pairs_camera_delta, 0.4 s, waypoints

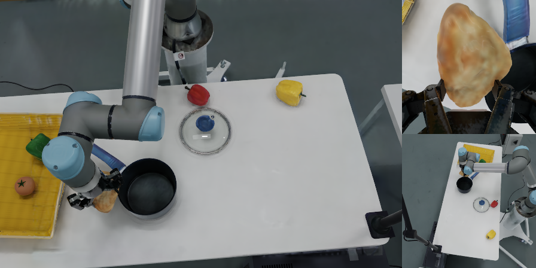R -267 174 938, 2 44 90, 83 -51 23, 67. Camera 1020, -2 -44 -90

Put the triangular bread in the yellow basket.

position x=-211 y=-30 z=+25 rotation rx=+0.2 ry=+4.4 rz=+8.9 grip=-40
